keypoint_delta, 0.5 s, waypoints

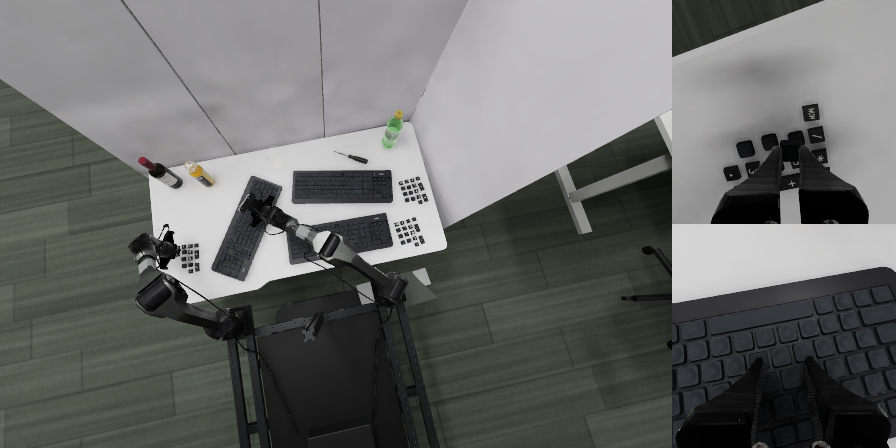R -336 1205 320, -52 79 32, 51 -1 86, 30. L -638 1175 132, -3 100 0, 6 0 100, 13. Camera 1230, 0 98 21, 100 0 0

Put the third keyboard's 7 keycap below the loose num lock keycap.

R499511496502504494506504502 L476516504502501488513500499
